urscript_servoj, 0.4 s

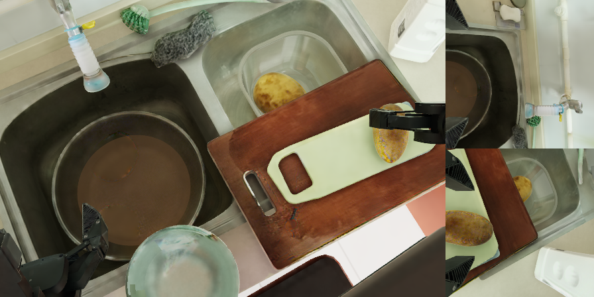R joints 35 -36 -27 -144 -117 50 -80, 281 -333 318, 43 -10 -90, -39 -92 -9, 86. L joints 23 17 16 -160 46 78 19, 371 217 379, 80 -14 -58, -16 -99 2, 108. Camera 163 53 1015, 27 -14 -95, -45 -89 0
servoj([0.6069, -0.6237, -0.4796, -2.5091, -2.0490, 0.8771, -1.3968]) # right
rq_move(51) # right
servoj([0.4031, 0.2887, 0.2797, -2.7993, 0.8070, 1.3658, 0.3252]) # left
rq_move(0) # left

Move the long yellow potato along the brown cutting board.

servoj([0.6527, -0.5980, -0.4072, -2.4941, -1.8751, 0.8395, -1.2904]) # right
rq_move(53) # right
